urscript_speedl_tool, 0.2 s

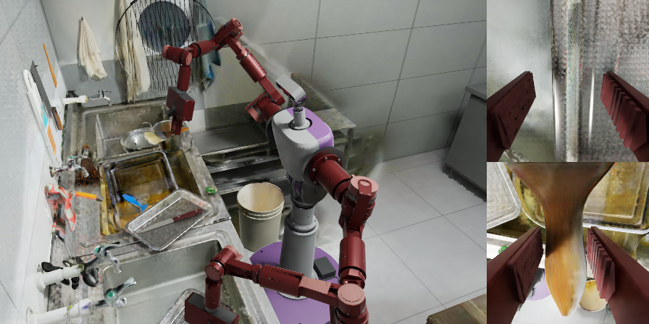R -279 732 1305, -22 96 -14, -53 0 85, 32. L -106 1096 600, -9 98 -15, -87 -1 48, 50. Base. Camera 970, 0 56 83, 100 0 0

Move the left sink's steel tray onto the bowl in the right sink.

speedl(in_tool([0.000, 0.000, 0.000, 0.00, 0.00, 0.00]), a=5) # right
rq_move(255) # right
speedl(in_tool([-0.018, -0.005, 0.080, 0.00, 0.00, 0.00]), a=5) # left
rq_move(117) # left
set_base([0.000, 0.000, 0.00])
